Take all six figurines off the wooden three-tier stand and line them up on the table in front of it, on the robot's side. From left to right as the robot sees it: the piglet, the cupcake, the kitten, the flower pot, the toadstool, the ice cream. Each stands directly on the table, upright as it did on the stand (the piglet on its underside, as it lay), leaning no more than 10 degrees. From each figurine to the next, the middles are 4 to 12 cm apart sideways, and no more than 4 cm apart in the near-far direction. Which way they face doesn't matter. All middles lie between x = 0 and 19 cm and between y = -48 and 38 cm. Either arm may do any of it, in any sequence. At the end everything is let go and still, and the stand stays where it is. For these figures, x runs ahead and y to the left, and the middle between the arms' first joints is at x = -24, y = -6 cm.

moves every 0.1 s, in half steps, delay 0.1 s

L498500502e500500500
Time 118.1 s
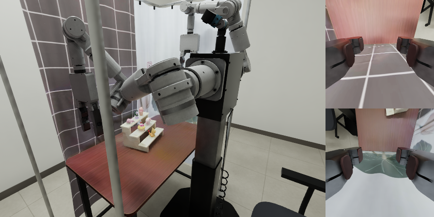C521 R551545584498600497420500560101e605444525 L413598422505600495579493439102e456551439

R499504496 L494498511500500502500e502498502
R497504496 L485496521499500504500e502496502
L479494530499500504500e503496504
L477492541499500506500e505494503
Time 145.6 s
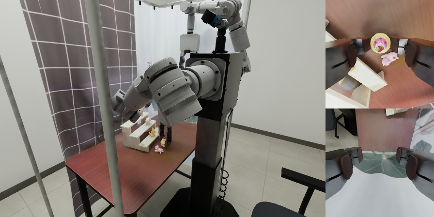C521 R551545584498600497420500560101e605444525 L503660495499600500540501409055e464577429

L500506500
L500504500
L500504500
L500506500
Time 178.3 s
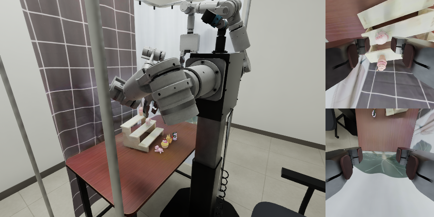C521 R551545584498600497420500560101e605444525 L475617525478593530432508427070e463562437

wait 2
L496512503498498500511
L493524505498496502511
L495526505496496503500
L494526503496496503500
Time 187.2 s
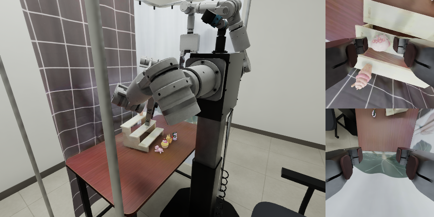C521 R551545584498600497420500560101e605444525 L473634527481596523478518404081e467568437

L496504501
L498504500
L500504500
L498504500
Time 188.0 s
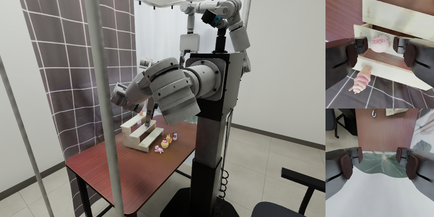C521 R551545584498600497420500560101e605444525 L472634528480595523478519404081e466568436

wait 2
L498500500500498498471
L500500500500500498471
hold
L498500500500500500508
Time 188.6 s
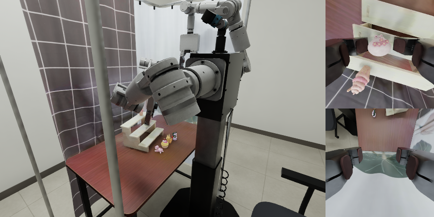C521 R551545584498600497420500560101e605444525 L472635528481595523478518404053e466568436

hold
hold
L500500500500500500508
hold
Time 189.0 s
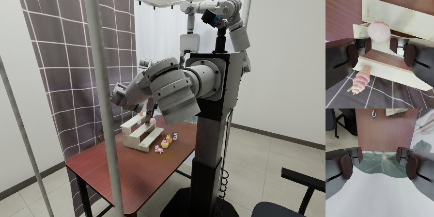C521 R551545584498600497420500560101e605444525 L472635528481595523478519404051e466568436

hold
hold
hold
hold
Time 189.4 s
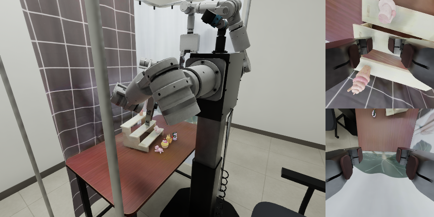C521 R551545584498600497420500560101e605444525 L472635528481595523478519404052e466568436

hold
hold
hold
hold
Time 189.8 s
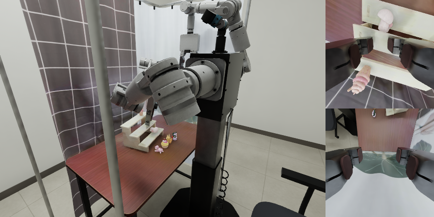C521 R551545584498600497420500560101e605444525 L472635528481595523478519404052e466568436

hold
hold
hold
hold
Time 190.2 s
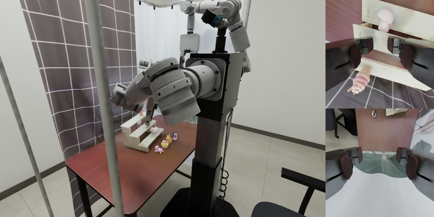C521 R551545584498600497420500560101e605444525 L472635528481595523478519404051e466568436

hold
hold
hold
hold
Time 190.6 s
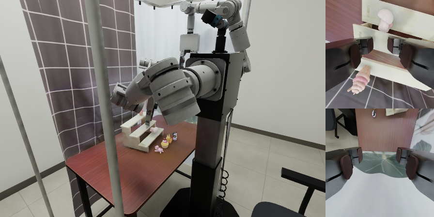C521 R551545584498600497420500560101e605444525 L472635528481595523478519404050e466568436

hold
hold
hold
hold
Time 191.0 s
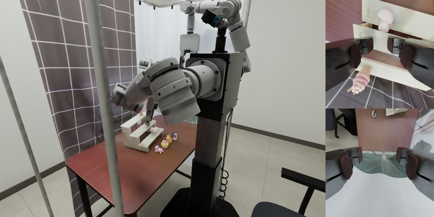C521 R551545584498600497420500560101e605444525 L472635528481595523478519404050e466568436

hold
hold
hold
hold
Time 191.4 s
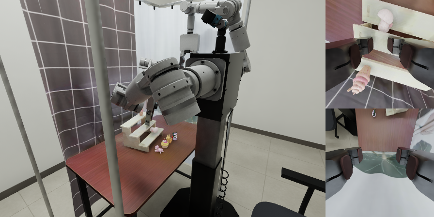C521 R551545584498600497420500560101e605444525 L472635528481595523478519404052e466568436

hold
hold
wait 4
L513488494498502498528
L526476489495506497528
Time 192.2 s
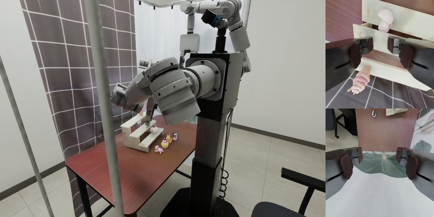C521 R551545584498600497420500560101e605444525 L473635527481596522479518404069e467567437

L529486491493510497508
L525500493493510497500
L525508493493510495500
L525508493493510495500
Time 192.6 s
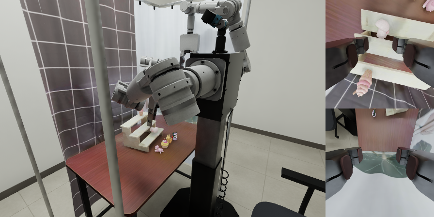C521 R551545584498600497420500560101e605444525 L479634525486597518472514405077e468565439

L523506494493510497500
L517514495493508497500
L512522498493508497500
L508524499493508497500
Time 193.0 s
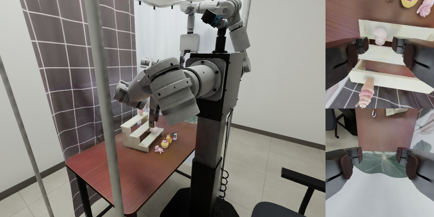C521 R551545584498600497420500560101e605444525 L482637523489598514465509407078e470564440

L508524497495506497500
L508522497495506497500
L506518497495506497500
L502516500
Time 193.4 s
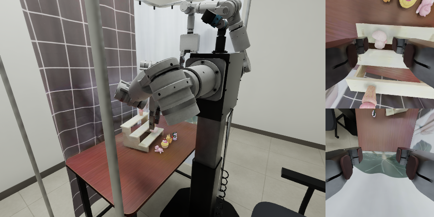C521 R551545584498600497420500560101e605444525 L483641523492599511461506408078e471564440

L498516500
L498514500
L498512500
L498512500
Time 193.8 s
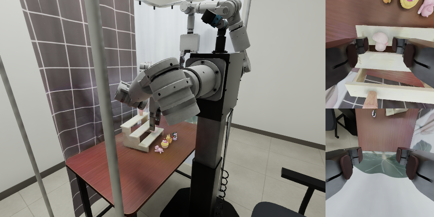C521 R551545584498600497420500560101e605444525 L484643524493599511461507408078e471565440

L498512500
L498510500
L498508500
L498508500
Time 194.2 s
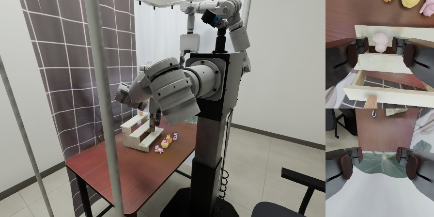C521 R551545584498600497420500560101e605444525 L484645524493599511460507408078e471566440

L498508500
L500506500
L500506500
L498506500
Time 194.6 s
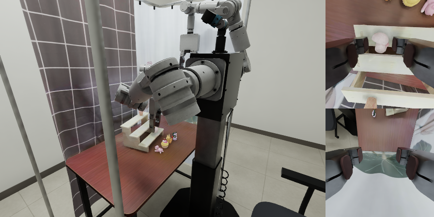C521 R551545584498600497420500560101e605444525 L484647524493599511460507408078e471566439

L498506500
L500504500
L500504500
L498506500
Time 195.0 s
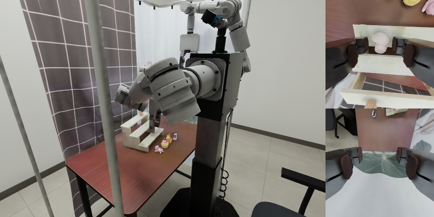C521 R551545584498600497420500560101e605444525 L484648524493599511460507408078e471567439

L498504500e492494499
L500504498e492494499
L498504498
L498506500
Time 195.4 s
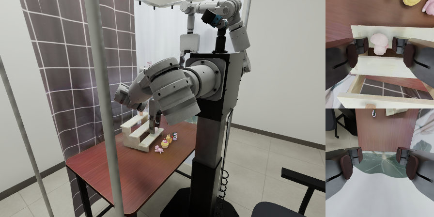C521 R551545584498600497420500560101e605444525 L484650524493599510460507409078e470567439

L498506500
hold
hold
hold
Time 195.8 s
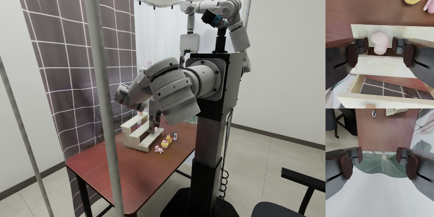C521 R551545584498600497420500560101e605444525 L483650524493599511460507409078e470567439

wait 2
L498502500500500500492
L498504500500500500492
L498504500
L498504500
L498504500
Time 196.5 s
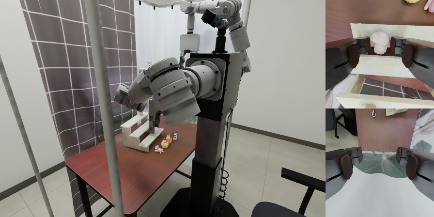C521 R551545584498600497420500560101e605444525 L483650524493599511460507409067e470567439

L498506500
L498506500
L498504500
L498504500
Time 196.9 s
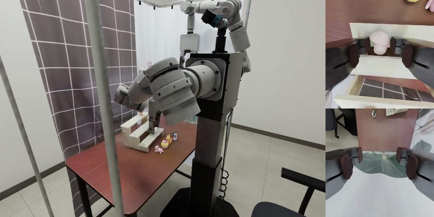C521 R551545584498600497420500560101e605444525 L482651525493599511460507408067e470567438

L498506500
L498504500
hold
hold
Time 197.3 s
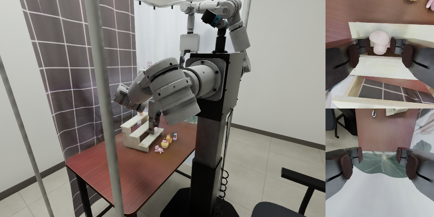C521 R551545584498600497420500560101e605444525 L482652525493599511460507408067e470568438

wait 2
L500502500500500500490
L500504500500500500490
L500502500500500500510
hold
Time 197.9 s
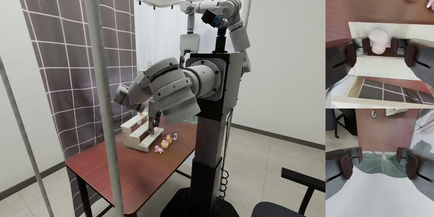C521 R551545584498600497420500560101e605444525 L482652525493599511460507408057e470568438

hold
hold
hold
hold
L502500500500500500492
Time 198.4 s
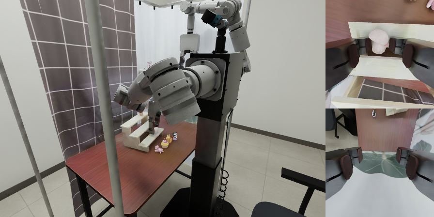C521 R551545584498600497420500560101e605444525 L482652525493599511460507408056e470568438

L500500500500500500492
L500500500500500500511
hold
L500500500500500500505
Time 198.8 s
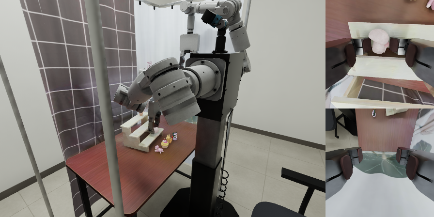C521 R551545584498600497420500560101e605444525 L482652525493599511460507408049e470568438

L500500500500500500510
hold
hold
hold
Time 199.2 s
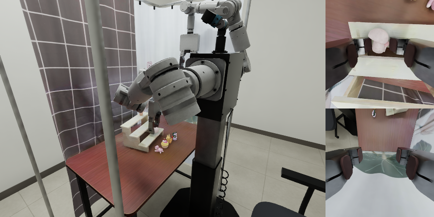C521 R551545584498600497420500560101e605444525 L482652525493599511460507408046e470568438

hold
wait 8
L511490496
L521478492
L528458487
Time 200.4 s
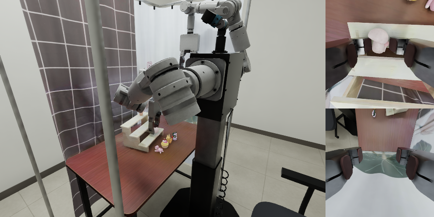C521 R551545584498600497420500560101e605444525 L483651523492599510461506408047e470567439

L534440486
L534442488
L535448490
L521472494
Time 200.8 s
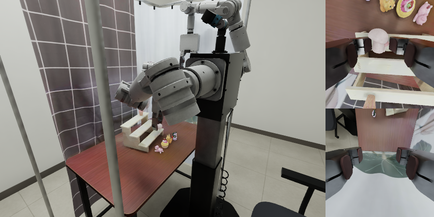C521 R551545584498600497420500560101e605444525 L491640519492599510461506408047e471565440

L506492501
hold
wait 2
L511504502502498498500e502506500
L540514509504496487500e509522494
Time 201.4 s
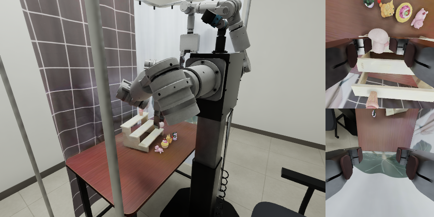C521 R551545584498600497420500560101e605444525 L492638520493599510461507408047e473566440

L578522516508496474500e518544489
L614528524510492464500e529564483
L638524530510486454500e540576474
L648514534512480445500e551588466
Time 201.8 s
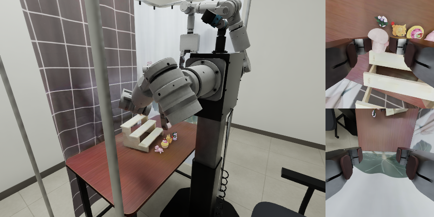C521 R551545584498600497420500560101e605444525 L515644525517597518471522407047e479577437

L645504539512472441500e563596454
L631494541509466437500e574596448
L605486544507460436500e583592440
L575488541503454438500e592584433
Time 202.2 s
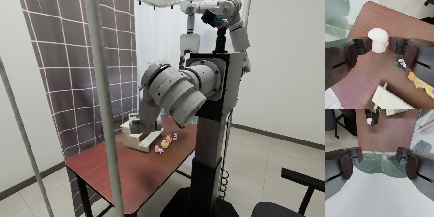C521 R551545584498600497420500560101e605444525 L544642536552578535509536407046e494596427

L543494535500452441500e597574428
L513506526496450446500e599560427
L489522516493450452500e595548428
L474536505491454459500e588534433
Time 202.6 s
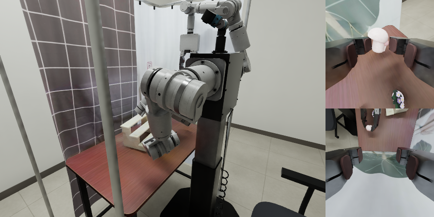C521 R551545584498600497420500560101e605444525 L548642543562555557555522419046e513609413

L469546495488460466500e577522443
L470546489489466472500e564514452
L475538486493474481500e550508463
L486526488494486491500e530504476
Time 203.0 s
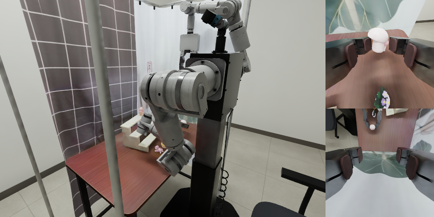C521 R551545584498600497420500560101e605444525 L541650542556547569577503436047e526613403

L497510494497496496500e509500492
hold
hold
hold
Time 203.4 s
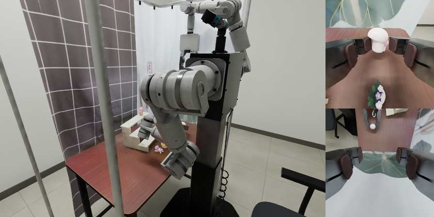C521 R551545584498600497420500560101e605444525 L541652541555547569578500437046e528614400

hold
L500508500
L500516500
L502516498e467518473
L502514498e456524467
L499518496
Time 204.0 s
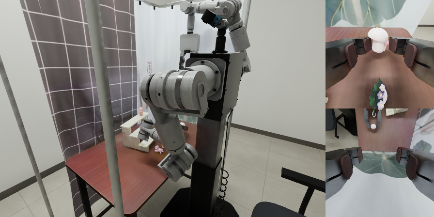C521 R551545584498600497420500560101e605444525 L540654541554546570579501438046e525616397

L500516500
L500512500e464514478
L500508500e452516472
L499514496
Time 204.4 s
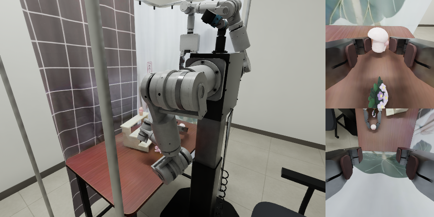C521 R551545584498600497420500560101e605444525 L540657541555546570579501438046e519618394

L500512498
L500508500e473508485
L500506500e464508482
L499510496
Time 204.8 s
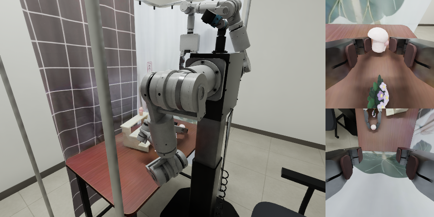C521 R551545584498600497420500560101e605444525 L540658541555546570578501438046e514619391

L500506498
L500504500
L500506500e474504489
L500506500e469506485
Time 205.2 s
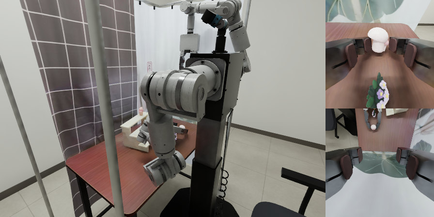C521 R551545584498600497420500560101e605444525 L540659541555546570579501438046e512620390

L500508498
L500506500
L500506500
L500504500e482502491
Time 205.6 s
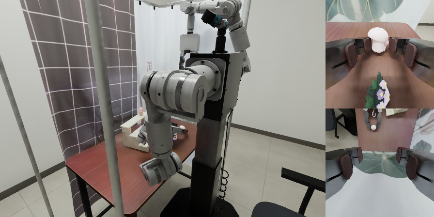C521 R551545584498600497420500560101e605444525 L540661541555546570579501438046e508620388

L500504500e478502490
L500506498
L500504498
hold
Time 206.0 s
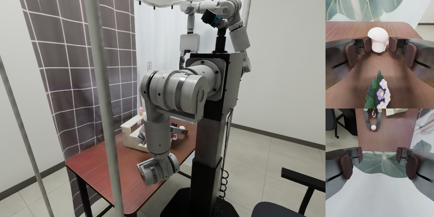C521 R551545584498600497420500560101e605444525 L540661541555546570578501438046e506621388

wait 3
L502502500
L502504500
hold
L500504500
L500504500e485502495
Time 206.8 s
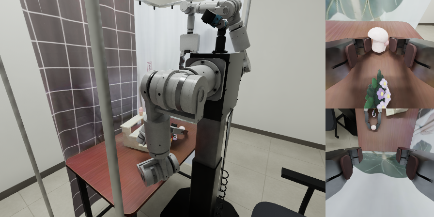C521 R551545584498600497420500560101e605444525 L540662541555546570578501438046e506621387

L500504500e482502493
L498506500
hold
L500502500
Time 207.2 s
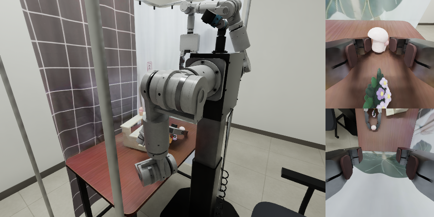C521 R551545584498600497420500560101e605444525 L540663541555546570578501438046e504621387

L500502500
L502504500
hold
L500502500e487500494
Le485500495
hold
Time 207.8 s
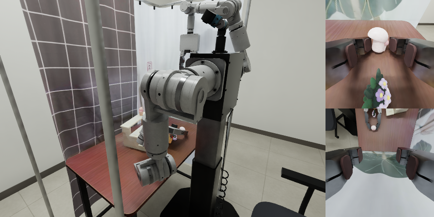C521 R551545584498600497420500560101e605444525 L540663541555546570578501438046e503621386

hold
hold
L500502500
hold
L500504500
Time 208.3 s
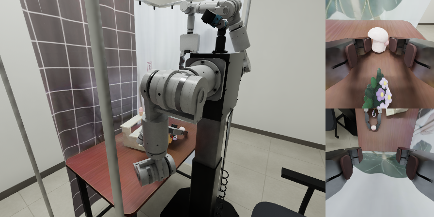C521 R551545584498600497420500560101e605444525 L540663541555546570578501438046e502621386

hold
L500500500
hold
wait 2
L500500500500500500540
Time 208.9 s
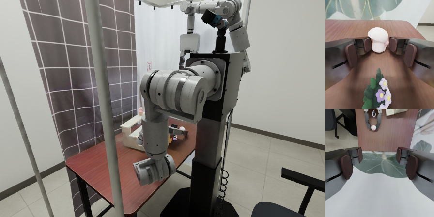C521 R551545584498600497420500560101e605444525 L540663541555546570578501438046e502621386

L500500500500500500540
L500498500500500500520
L500498500500500500510
L500498500500500500505
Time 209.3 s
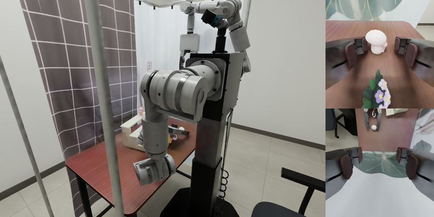C521 R551545584498600497420500560101e605444525 L541663541555546570578501438089e502621386

hold
hold
L500498500
L500480500e486500499
L500464500e482498499
